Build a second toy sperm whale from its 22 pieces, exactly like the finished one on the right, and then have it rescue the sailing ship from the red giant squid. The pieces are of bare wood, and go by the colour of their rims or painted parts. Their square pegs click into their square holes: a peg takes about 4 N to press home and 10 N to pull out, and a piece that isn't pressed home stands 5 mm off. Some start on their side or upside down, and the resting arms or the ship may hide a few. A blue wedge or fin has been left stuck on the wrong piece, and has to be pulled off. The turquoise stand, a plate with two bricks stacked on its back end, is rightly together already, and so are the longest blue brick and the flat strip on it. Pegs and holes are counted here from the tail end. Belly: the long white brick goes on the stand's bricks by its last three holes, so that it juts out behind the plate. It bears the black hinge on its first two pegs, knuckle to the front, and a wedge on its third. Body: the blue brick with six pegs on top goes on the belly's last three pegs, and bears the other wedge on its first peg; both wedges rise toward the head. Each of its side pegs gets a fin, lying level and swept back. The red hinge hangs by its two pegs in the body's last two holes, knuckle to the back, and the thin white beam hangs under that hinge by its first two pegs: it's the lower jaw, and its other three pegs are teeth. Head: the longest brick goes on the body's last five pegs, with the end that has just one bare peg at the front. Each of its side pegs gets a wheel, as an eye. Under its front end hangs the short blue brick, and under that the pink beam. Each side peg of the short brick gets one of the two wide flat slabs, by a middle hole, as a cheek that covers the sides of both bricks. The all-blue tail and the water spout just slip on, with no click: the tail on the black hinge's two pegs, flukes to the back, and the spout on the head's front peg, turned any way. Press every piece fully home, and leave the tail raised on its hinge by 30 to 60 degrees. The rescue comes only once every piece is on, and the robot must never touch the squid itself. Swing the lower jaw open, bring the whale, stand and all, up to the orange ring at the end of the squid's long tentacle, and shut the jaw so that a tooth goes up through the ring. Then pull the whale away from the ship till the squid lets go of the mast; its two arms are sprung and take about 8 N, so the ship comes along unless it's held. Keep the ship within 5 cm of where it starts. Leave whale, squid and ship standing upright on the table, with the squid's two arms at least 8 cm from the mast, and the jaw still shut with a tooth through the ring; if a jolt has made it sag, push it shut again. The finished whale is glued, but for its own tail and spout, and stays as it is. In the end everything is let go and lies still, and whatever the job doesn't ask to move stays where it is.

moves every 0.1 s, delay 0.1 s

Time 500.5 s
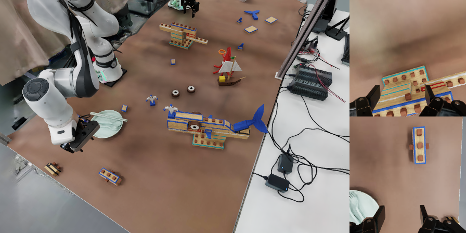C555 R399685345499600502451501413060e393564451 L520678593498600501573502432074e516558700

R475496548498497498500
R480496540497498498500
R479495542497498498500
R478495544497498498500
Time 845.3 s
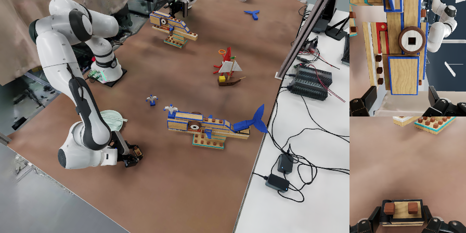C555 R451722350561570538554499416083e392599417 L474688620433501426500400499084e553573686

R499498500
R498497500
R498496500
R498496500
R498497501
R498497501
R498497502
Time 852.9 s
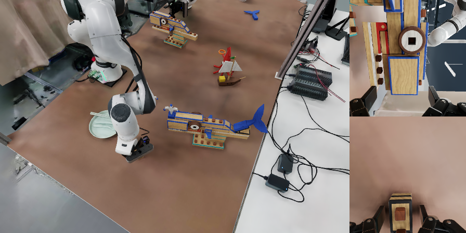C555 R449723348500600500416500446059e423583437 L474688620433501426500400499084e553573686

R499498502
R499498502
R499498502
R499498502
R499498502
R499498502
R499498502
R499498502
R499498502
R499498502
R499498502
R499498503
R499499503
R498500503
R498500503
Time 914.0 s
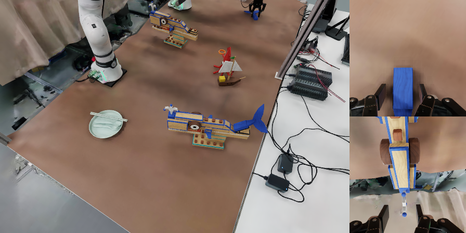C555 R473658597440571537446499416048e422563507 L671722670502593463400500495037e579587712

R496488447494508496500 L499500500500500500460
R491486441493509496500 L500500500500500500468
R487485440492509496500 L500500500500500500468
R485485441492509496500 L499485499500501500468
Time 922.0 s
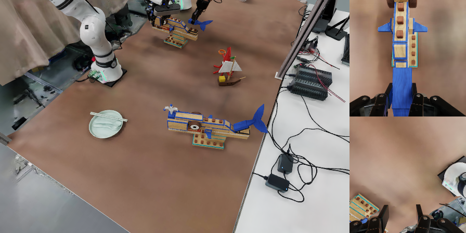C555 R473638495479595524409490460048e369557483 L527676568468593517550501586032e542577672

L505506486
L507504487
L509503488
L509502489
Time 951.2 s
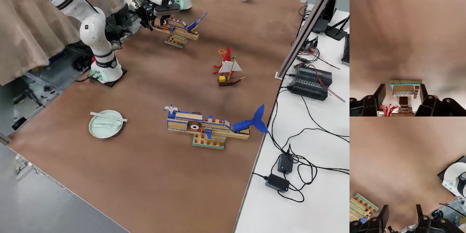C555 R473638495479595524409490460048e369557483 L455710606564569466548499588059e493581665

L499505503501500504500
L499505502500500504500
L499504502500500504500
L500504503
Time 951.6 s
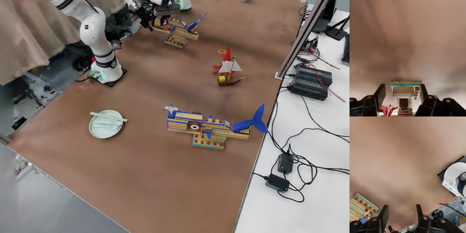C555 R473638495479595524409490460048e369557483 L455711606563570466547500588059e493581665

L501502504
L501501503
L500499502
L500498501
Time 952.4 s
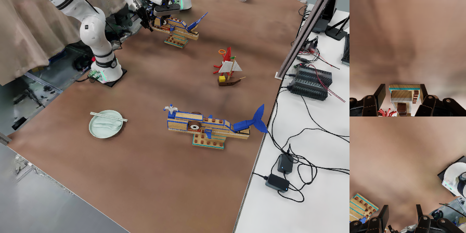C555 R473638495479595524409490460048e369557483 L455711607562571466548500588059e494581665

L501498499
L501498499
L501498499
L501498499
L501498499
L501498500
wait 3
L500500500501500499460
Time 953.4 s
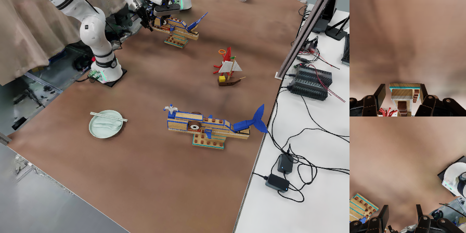C555 R473638495479595524409490460048e369557483 L455711607562571466548501588058e494581665

L500500500501500499460
L500500500501500499460
L500500500501500499460
L500500500501500499468
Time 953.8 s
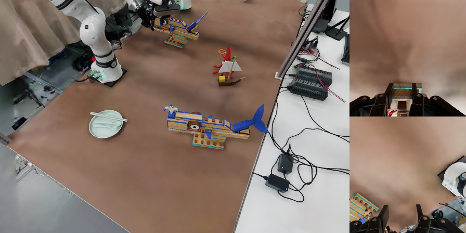C555 R473638495479595524409490460048e369557483 L455711607562571466548501588032e494581665

L500500500501500499468
L500500500501500499468
hold
hold
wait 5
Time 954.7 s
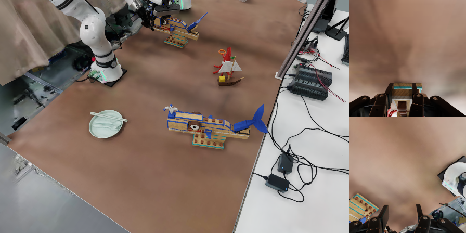C555 R473638495479595524409490460048e369557483 L455711607562571466548500588032e494581665

hold
L500501500499500499490
L501503500498500498490
L502505499497500497490
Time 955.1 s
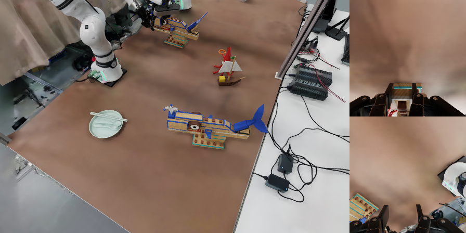C555 R473638495479595524409490460048e369557483 L455711607563570466548499588032e493581665

L502507498497500495490
L503509497496500494490
L503511496495500493490
L503510496494500495490
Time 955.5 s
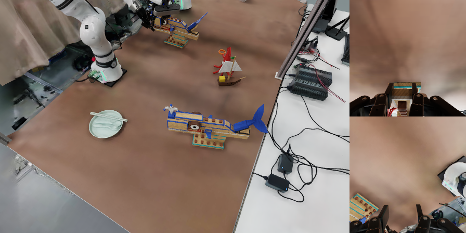C555 R473638495479595524409490460048e369557483 L456712608566567466548497587032e491583664

L502511495493500495490
L502511495493500495490
L502510495494500496490
L502510495493500496490
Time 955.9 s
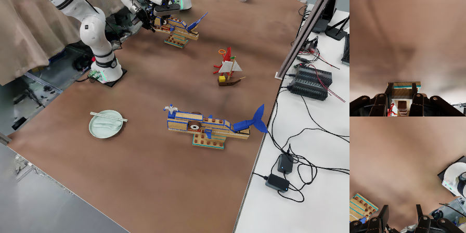C555 R473638495479595524409490460048e369557483 L457714607570562464549496587032e488586663

L502511494493500496490
L502509494493500497490
L502510494493500497490
L502510494493500496490
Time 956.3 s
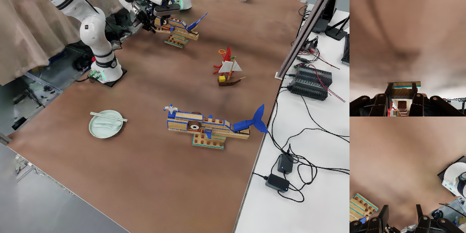C555 R473638495479595524409490460048e369557483 L458716607572558462548496587032e486589661

L501508494494500498490
L501507495494500499490
L500505495495500500490
L499504495495500501490
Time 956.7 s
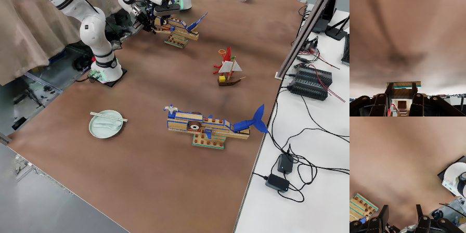C555 R473638495479595524409490460048e369557483 L459717607574555462548496587032e484591661

L499504495495500501490
L499504496496500501490
L500504496497500501490
L500504497
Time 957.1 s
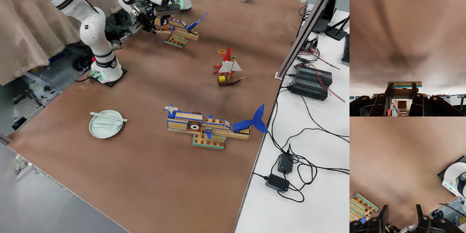C555 R473638495479595524409490460048e369557483 L459717606574554460548499588032e484591660

L500503498
L499502499
L499502499
L500502499
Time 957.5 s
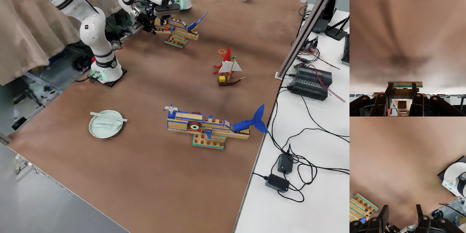C555 R473638495479595524409490460048e369557483 L459718606574553459548500588032e484592660

L500501500
L500499501
L500499501501500500520
L500499501501500500520
L500499501501500500520
L500499502501500500514
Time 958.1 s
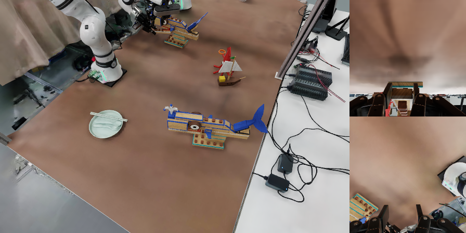C555 R473638495479595524409490460048e369557483 L459717605574553459548500588049e484592660

L499500503
L498500504
L497500504
L498500504
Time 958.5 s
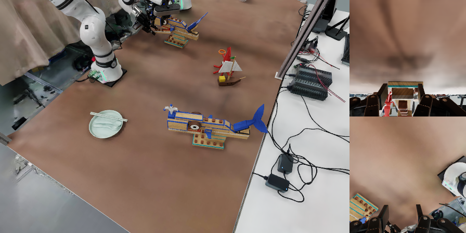C555 R473638495479595524409490460048e369557483 L459717605574554459548500588052e484592660

L500500503
L501500502
L502500502
L502500502
L485487511
L468475521
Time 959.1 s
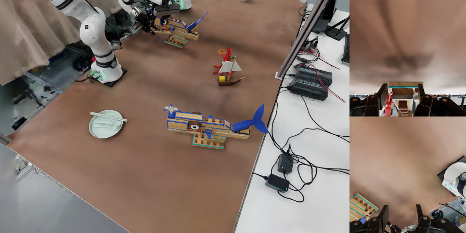C555 R473638495479595524409490460048e369557483 L458717606574554459548499587052e484591660

L471466535501500502500
L480461544501500503500
L503464544501500504500
L525469541501500504500
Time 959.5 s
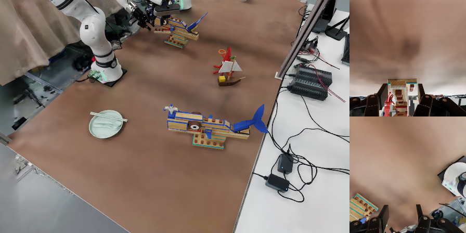C555 R473638495479595524409490460048e369557483 L449709618573557462548497588052e484586665

L539474538501500505500
L536483526500500505500
L537485527500499506507
L536485530500499507507
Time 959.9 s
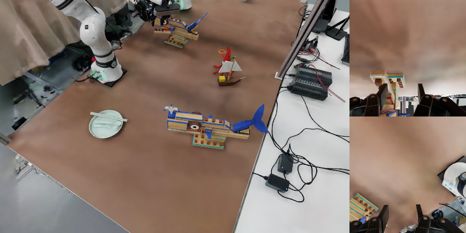C555 R473638495479595524409490460048e369557483 L457705625571559463549496587052e489578671

L537484536500499508507
L530485528499499506500
L532482528498500506500
L533482529499500506500
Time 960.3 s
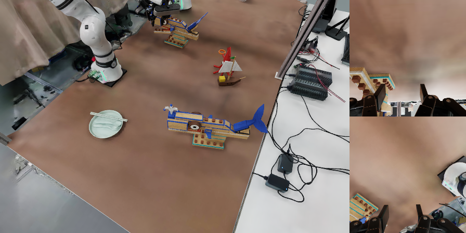C555 R473638495479595524409490460048e369557483 L464703634568564465548496588059e495569680

L536482534500500506500
L532483524499500504500
L537471518500500508500
L541462515503500514500
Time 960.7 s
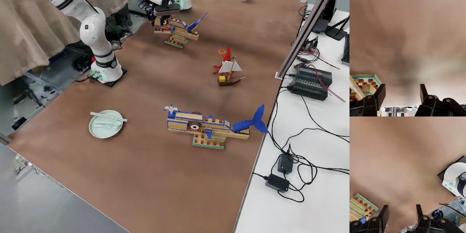C555 R473638495479595524409490460048e369557483 L471701644565569469547495588059e498561698

L543450504505500519500e517488675
L547437490503501522500e530499672
L537442482496502519500e529506635
L528441482496502521500
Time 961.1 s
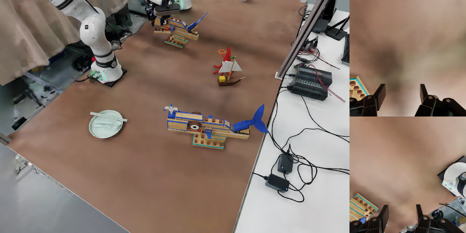C555 R473638495479595524409490460048e369557483 L483690645554582481546490588059e502557727

L522448490500501522500
L520451488506501524500
L521450482508500526500
L517451470508499525500
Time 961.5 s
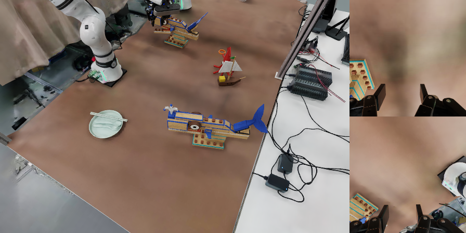C555 R473638495479595524409490460048e369557483 L491676641537592485549495587059e510559747

L510451459508499524500
L500460452506499518500
L494470448505499514500
L490482447505499510500
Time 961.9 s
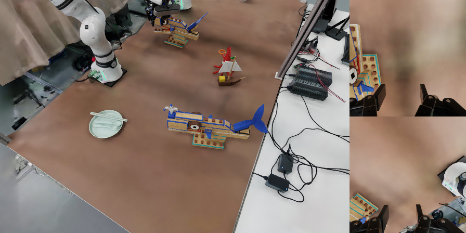C555 R473638495479595524409490460048e369557483 L495663630518598490550500587059e515559745

L489492459505498507500
L491493458505498506500
L492491455504498507500
L493486449504498508500
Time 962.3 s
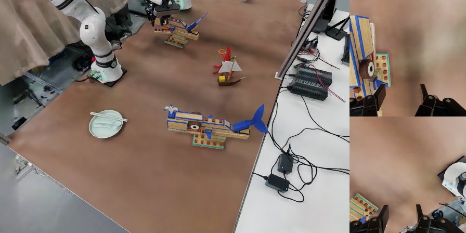C555 R473638495479595524409490460048e369557483 L493661619514599494550499587059e514556733

L496487459503498506500
L497487457503498506500
L496487455503498507500
L495486452503498507500
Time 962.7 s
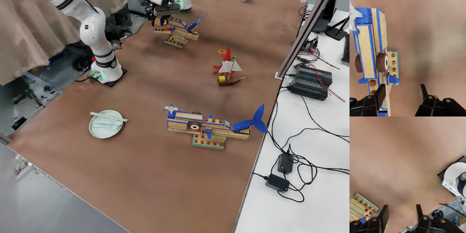C555 R473638495479595524409490460048e369557483 L493659608510599496550498587059e513555722

L497487459502498506500
L498489461502498505500
L497490466502498505500
L498489469502498505500
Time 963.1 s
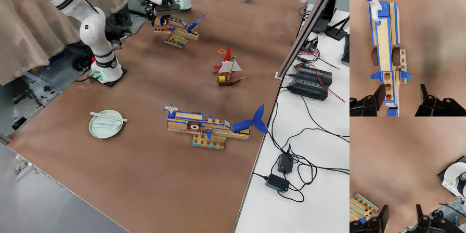C555 R473638495479595524409490460048e369557483 L492657597506600499550498587059e512556711

L499489472501498505500
L499490475501498504500
L500491478500498504500
L499491481500498504500
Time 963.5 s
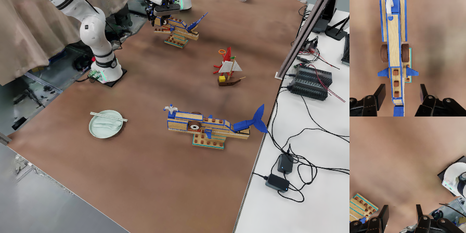C555 R473638495479595524409490460048e369557483 L492656592504600500550498587059e512556706

L500491482500498504500
L500491483500498504500
L500491483500498504500
L500492485500499503500
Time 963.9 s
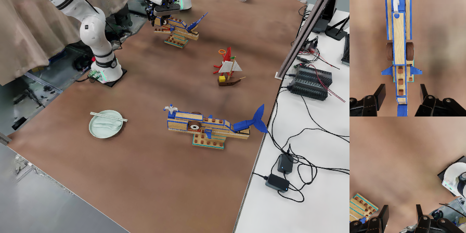C555 R473638495479595524409490460048e369557483 L492655589503600501550498587059e511557703

L501493488500499503500
L500493490500498503500
L501493492500498503500
L501493492499498502500
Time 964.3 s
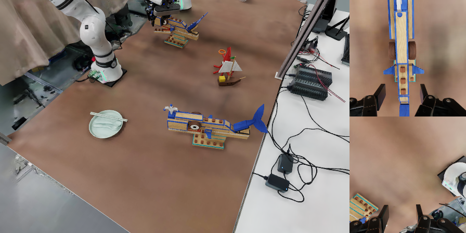C555 R473638495479595524409490460048e369557483 L492655588503600501550498587059e511557702

L501493493499498502500
L501494494
L500496496
L499499498
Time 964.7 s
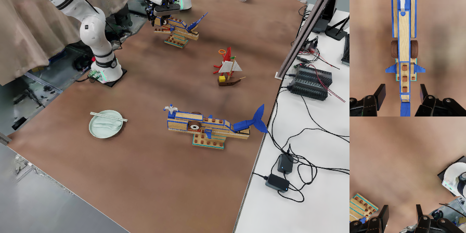C555 R473638495479595524409490460048e369557483 L492653587501600500548499588059e512557702

L498500499
L498501500
L498501501
hold
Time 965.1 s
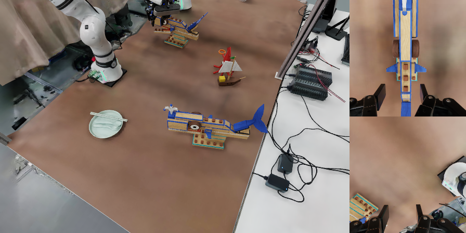C555 R473638495479595524409490460048e369557483 L492653586501600501548499588059e511557701

hold
hold
hold
hold
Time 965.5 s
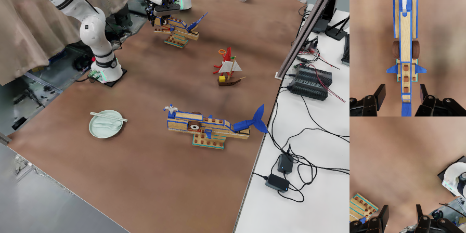C555 R473638495479595524409490460048e369557483 L492654587501600501549499587059e511558701

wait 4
L499514502
L497529503
L496541504
L495550503
L494553503498500501500
L495549503
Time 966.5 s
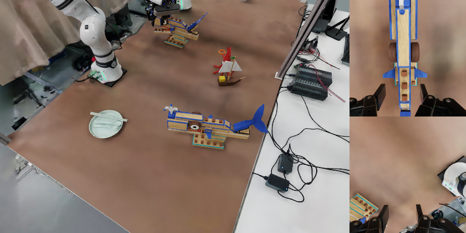C555 R473638495479595524409490460048e369557483 L491667588501600502549498587059e511558698

L496536503
L496529502
L497523501
L497519501
